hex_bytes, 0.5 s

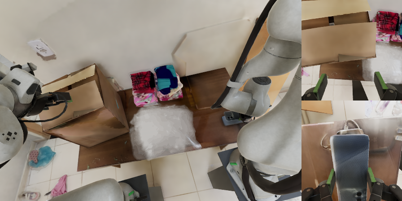R 373 927 371, 2 100 -3, 9 -4 -100, 63. L -428 427 264, -11 88 47, 97 -1 24, 90. Camera 1003, -16 86 48, 98 18 0

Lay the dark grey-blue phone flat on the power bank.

8088159577FB8077FEC09800800800800800800012
